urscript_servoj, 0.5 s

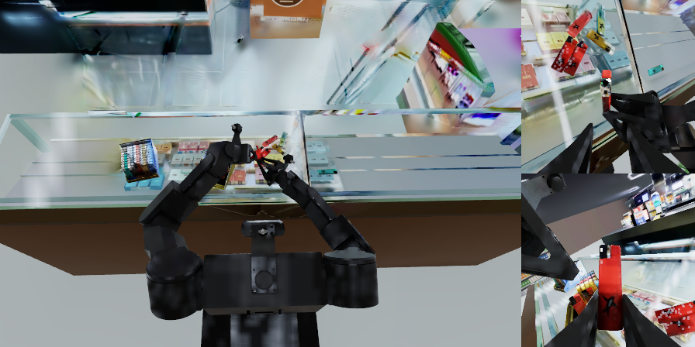R joints -24 19 38 -79 -54 20 0, 511 -14 119, 65 75 12, 72 -56 -41, 22. L joints 46 -20 -45 97 69 39 -69, 502 25 167, 31 -59 -75, -28 -81 52, 32. Camera -146 20 1181, 49 -2 -87, -3 -100 1
servoj([-0.4201, 0.3269, 0.6634, -1.3719, -0.9444, 0.3546, -0.0060]) # right
rq_move(198) # right
servoj([0.8030, -0.3453, -0.7850, 1.6980, 1.2065, 0.6769, -1.2102]) # left
rq_move(172) # left

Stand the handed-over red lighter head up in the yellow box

servoj([-0.4643, 0.3446, 0.6791, -1.3025, -0.9379, 0.4751, -0.0647]) # right
rq_move(225) # right
servoj([0.8348, -0.3365, -0.8045, 1.6549, 1.2317, 0.6552, -1.1817]) # left
rq_move(169) # left
